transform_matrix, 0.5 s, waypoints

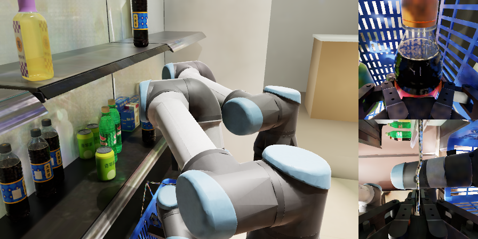R 299 -102 22, -1 99 -11, 0 -11 -99, 6. L 355 -102 -189, 17 -47 -86, 98 -2 20, 58. Camera 77 765 584, 25 -91 -34, -97 -26 0
right matrix: 1.000 0.001 -0.010 0.299 0.011 -0.109 0.994 -0.102 0.000 -0.994 -0.109 0.022; gripper: 0.006
left matrix: 0.108 0.980 0.169 0.355 0.881 -0.016 -0.473 -0.102 -0.461 0.200 -0.865 -0.189; gripper: 0.058

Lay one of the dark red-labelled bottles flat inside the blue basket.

right matrix: 1.000 0.002 -0.010 0.299 0.010 -0.109 0.994 -0.102 0.000 -0.994 -0.109 0.021; gripper: 0.000
left matrix: 0.105 0.981 0.165 0.353 0.880 -0.014 -0.475 -0.100 -0.463 0.195 -0.865 -0.195; gripper: 0.076
